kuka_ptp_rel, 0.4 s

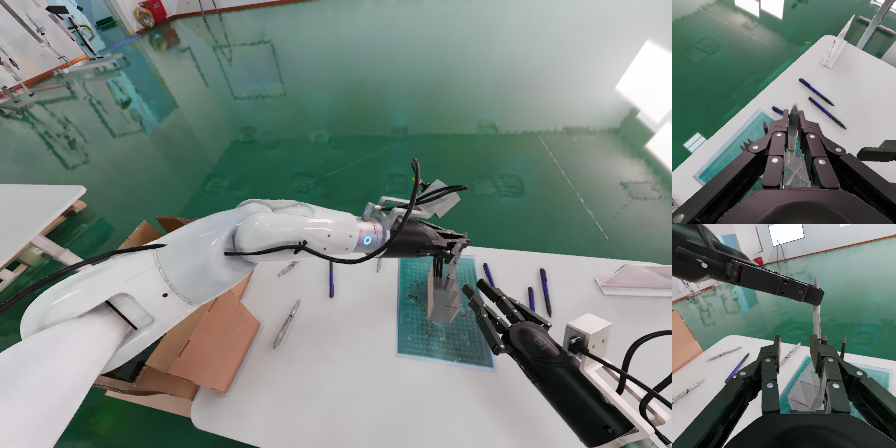R joints 19 -56 -7 76 -36 -42 -17, 487 -123 227, 80 60 -8, 57 -79 -24, 31. L joints -86 65 63 -76 103 39 -78, 582 -97 246, 47 -70 -53, -77 -62 13, 10. Camera 215 21 707, 61 26 -75, 25 -96 -12

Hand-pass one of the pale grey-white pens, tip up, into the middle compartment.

R: PTP_REL {A1 -0.26, A2 1.06, A3 1.36, A4 -2.23, A5 1.31, A6 -3.94, A7 -0.83}
R: GRIP(31.9)
L: PTP_REL {A1 1.53, A2 0.69, A3 0.24, A4 -1.09, A5 4.04, A6 -2.31, A7 -2.09}
L: GRIP(0.0)
